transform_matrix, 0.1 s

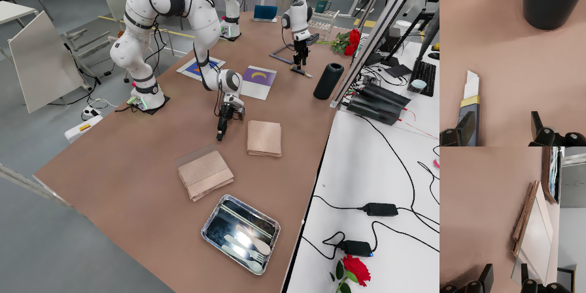R 514 -593 38, 21 -89 -41, 10 -39 91, 35. L 706 178 84, 40 -9 -91, -23 -97 0, 65. Camera 819 -1102 767, -30 51 -80, 87 50 -1
right matrix: 0.973 0.102 0.208 0.514 0.231 -0.395 -0.889 -0.593 -0.009 0.913 -0.407 0.038; gripper: 0.035
left matrix: 0.888 -0.228 0.399 0.706 -0.209 -0.974 -0.091 0.178 0.409 -0.002 -0.912 0.084; gripper: 0.065

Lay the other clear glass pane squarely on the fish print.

right matrix: 0.973 0.098 0.208 0.509 0.230 -0.393 -0.890 -0.611 -0.005 0.914 -0.405 0.033; gripper: 0.036
left matrix: 0.888 -0.229 0.399 0.706 -0.210 -0.973 -0.091 0.178 0.409 -0.003 -0.913 0.084; gripper: 0.066
